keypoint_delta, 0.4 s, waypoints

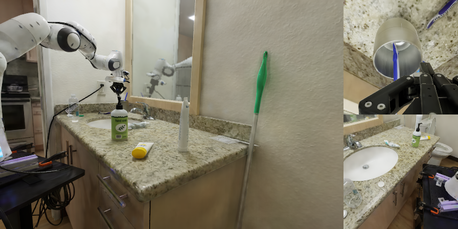R -421 80 1393, -6 95 30, -100 -8 6, 3. Camera 221, 1 15 99, 100 -4 0

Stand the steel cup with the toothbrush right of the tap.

R500543507530503499467496505
